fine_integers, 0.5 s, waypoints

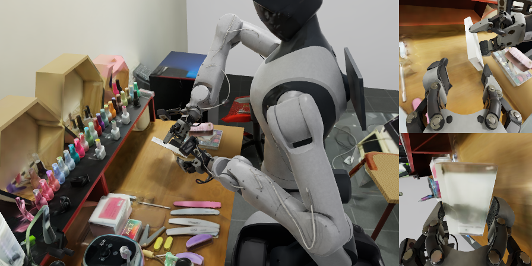R 443 25 122, 44 68 -59, -17 -58 -80, 78. L 348 111 149, 84 -47 -26, -40 -87 27, 56. Camera 88 950 890, 19 -79 -58, -97 -23 0
44257,2525,12165,-21842,4419,-4175,7796,34843,11146,14863,21665,-2457,15339,5572

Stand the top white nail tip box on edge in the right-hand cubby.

45206,4076,12836,-20179,4799,-4266,3774,34988,11314,15029,21369,-1855,14907,5540
